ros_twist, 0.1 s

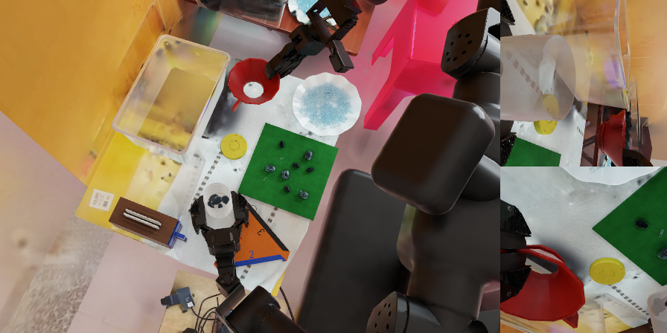R 399 -327 122, 47 47 -75, 54 52 67, 4. L 442 7 40, 45 -87 -21, -89 -46 0, 71. Camera 252 300 1317, 10 -29 -95, -95 -32 0

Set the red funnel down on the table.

right_twist: {linear: {x: 0.011, y: -0.104, z: -0.060}, angular: {x: 0.01, y: 0.00, z: -0.13}}
right_gripper: {position: 0.000}
left_twist: {linear: {x: 0.000, y: 0.000, z: 0.000}, angular: {x: 0.00, y: 0.00, z: 0.00}}
left_gripper: {position: 0.029}
